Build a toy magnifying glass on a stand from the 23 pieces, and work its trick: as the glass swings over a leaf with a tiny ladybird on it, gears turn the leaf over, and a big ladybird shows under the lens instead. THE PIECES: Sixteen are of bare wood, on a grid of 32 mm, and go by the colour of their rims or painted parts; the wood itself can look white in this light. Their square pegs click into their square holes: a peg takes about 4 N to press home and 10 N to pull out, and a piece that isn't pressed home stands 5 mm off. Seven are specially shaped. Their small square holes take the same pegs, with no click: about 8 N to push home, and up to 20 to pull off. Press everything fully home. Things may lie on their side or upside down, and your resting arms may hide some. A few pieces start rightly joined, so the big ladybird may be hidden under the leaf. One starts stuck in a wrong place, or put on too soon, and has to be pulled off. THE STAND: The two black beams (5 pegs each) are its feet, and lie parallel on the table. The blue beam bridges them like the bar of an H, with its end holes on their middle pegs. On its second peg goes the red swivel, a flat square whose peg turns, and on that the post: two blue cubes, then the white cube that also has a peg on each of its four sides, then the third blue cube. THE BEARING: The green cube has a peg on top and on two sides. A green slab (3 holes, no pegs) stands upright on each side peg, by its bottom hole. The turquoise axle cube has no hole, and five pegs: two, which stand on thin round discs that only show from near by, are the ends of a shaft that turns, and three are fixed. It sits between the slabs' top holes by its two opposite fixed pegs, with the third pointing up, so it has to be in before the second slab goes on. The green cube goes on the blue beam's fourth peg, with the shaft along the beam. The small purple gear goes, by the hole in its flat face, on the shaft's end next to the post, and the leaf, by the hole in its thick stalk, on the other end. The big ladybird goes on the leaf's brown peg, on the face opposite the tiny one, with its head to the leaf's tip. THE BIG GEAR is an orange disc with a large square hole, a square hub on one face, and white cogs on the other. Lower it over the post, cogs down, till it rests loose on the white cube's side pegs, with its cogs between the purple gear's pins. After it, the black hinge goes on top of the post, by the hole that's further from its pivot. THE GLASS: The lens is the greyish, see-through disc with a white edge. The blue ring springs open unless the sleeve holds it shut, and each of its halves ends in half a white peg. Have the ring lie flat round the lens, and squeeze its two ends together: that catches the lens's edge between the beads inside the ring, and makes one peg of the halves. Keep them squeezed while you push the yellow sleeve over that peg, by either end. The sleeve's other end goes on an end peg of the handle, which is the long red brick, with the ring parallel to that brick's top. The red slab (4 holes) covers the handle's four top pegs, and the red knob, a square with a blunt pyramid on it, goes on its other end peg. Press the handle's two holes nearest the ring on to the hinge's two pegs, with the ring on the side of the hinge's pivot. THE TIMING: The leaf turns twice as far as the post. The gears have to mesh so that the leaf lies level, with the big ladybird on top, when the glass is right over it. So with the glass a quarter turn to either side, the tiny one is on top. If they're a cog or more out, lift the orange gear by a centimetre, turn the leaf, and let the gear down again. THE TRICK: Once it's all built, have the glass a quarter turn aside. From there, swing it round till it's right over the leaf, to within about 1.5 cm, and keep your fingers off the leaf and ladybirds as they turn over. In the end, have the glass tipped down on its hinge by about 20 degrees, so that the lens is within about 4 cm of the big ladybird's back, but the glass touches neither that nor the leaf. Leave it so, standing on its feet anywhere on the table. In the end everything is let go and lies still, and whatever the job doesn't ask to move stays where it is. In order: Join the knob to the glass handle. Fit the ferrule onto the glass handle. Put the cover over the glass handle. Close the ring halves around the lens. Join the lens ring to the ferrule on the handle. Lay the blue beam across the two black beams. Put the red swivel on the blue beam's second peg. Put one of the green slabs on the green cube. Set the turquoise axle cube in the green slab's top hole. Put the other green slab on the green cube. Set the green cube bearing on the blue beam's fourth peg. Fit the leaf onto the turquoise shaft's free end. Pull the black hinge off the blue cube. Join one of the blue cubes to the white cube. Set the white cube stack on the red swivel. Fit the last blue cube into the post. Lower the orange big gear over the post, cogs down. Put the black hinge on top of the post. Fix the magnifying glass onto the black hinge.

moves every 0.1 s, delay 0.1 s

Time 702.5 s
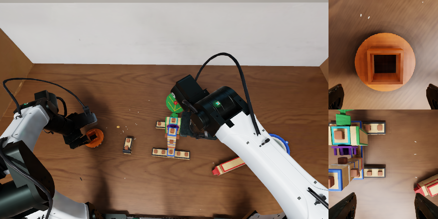C561 R524635305502597526599501487055 L418673316523596513551499414077

L506516503500500500494
L508518500
L506514498
L505511498
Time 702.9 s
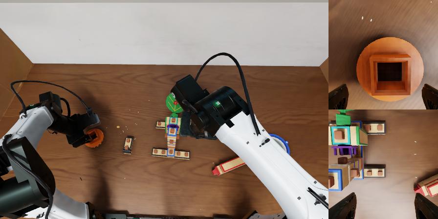C561 R524635305502597526599501487055 L419677317523596514550501413070

L505510499
L505511499
L505509498
L504509498
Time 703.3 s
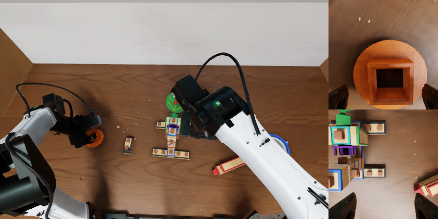C561 R524635305502597526599501487055 L419680318523596514549501413070

L502509499
L502509498
L503507497
L503504497
